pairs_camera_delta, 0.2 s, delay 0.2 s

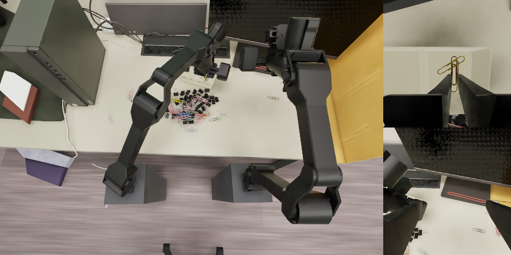R 222 -218 608, -1 -50 86, 100 -1 1, 86. L 59 -217 846, 12 14 98, 95 27 -15, 6. Camera 772, 1 -32 -95

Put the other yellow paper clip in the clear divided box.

R: position x=+0 y=+0 z=+0 rotation rx=+0.1 ry=+0.0 rz=+0.0 | L: position x=+0 y=+3 z=+9 rotation rx=+0.2 ry=+0.3 rz=+0.0 grip=+12
